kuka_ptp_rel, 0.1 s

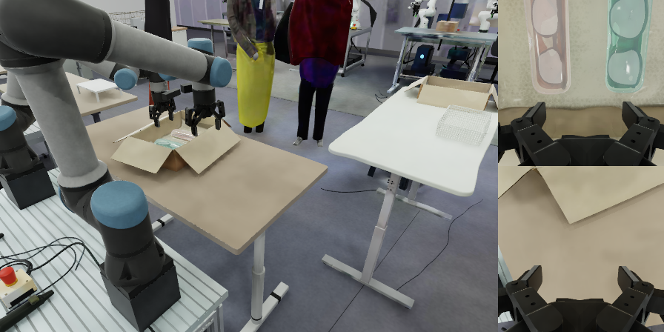R joints -178 -94 116 -112 -90 -74, 429 -262 208, 0 0 -100, 97 -24 0, 85. L joints -221 -67 102 -125 -90 39, 534 129 103, 0 0 -100, -98 -17 0, 85. Camera -257 -999 664, 67 53 -52, 62 -78 0

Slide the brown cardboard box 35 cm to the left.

R: GRIP(84.7)
L: PTP_REL {A1 0.17, A2 0.14, A3 0.55, A4 -0.69, A5 0.00, A6 0.17}
